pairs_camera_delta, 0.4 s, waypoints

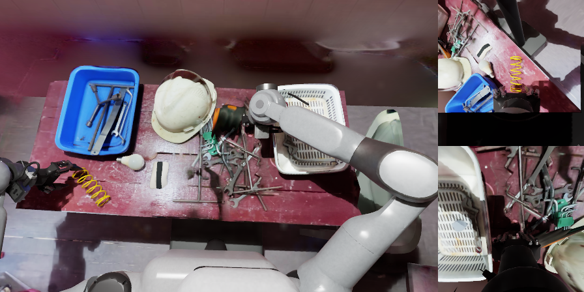R 125 -84 1014, 0 7 100, -100 3 -1, 37. L -493 106 901, 25 12 96, -67 73 8, 76. Camera 972, 0 -27 -96

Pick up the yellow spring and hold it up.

R: position x=-2 y=-20 z=-64 rotation rx=+0.6 ry=-0.3 rz=+0.0 grip=-37 | L: position x=+12 y=+12 z=+38 rotation rx=-0.5 ry=+0.3 rz=+0.1 grip=-1
